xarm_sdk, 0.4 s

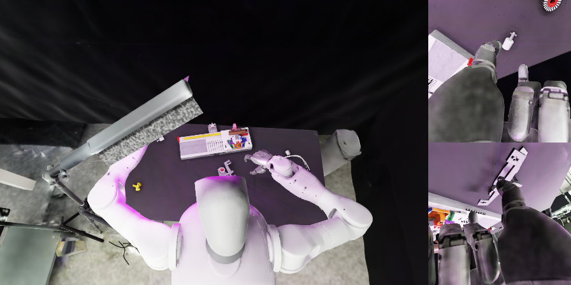R 389 -151 123, -4 26 -96, -94 -33 -6, 57, tips -51 -63 200, -49 -132 201, -26 -79 97, -5 -80 91, 14 -85 82. L 560 394 132, -7 14 -99, 98 17 -5, 46, tips -47 75 195, -46 132 195, -22 83 95, -3 85 90, 15 90 78. Camera 7 29 1301, 40 1 -91, 1 -100 -1
right.set_servo_cartesian([388.9, -150.5, 123.1, -176.7, 14.9, -69.6])
right.set_gripper_position(504)
right.move_thumb(-51.0, -62.9, 200.1)
right.move_index(-49.0, -132.4, 201.2)
right.move_middle(-25.5, -78.7, 97.0)
right.move_ring(-4.5, -80.4, 90.8)
right.move_little(14.0, -84.7, 81.8)
left.set_servo_cartesian([560.3, 394.1, 132.1, -177.2, -8.6, 99.6])
left.set_gripper_position(410)
left.move_thumb(-46.7, 74.6, 194.8)
left.move_index(-46.0, 131.9, 195.3)
left.move_middle(-22.2, 83.2, 95.4)
left.move_ring(-3.1, 85.0, 89.7)
left.move_little(15.4, 89.9, 78.1)

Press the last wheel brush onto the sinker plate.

right.set_servo_cartesian([389.1, -150.5, 123.3, -176.7, 14.9, -69.6])
right.set_gripper_position(520)
right.move_thumb(-51.0, -63.1, 200.1)
right.move_index(-48.8, -131.7, 201.2)
left.set_servo_cartesian([571.8, 454.9, 50.9, -179.4, -12.1, 103.6])
left.set_gripper_position(429)
left.move_thumb(-46.6, 75.0, 194.7)
left.move_index(-45.9, 131.5, 195.3)
left.move_middle(-22.2, 83.3, 95.3)
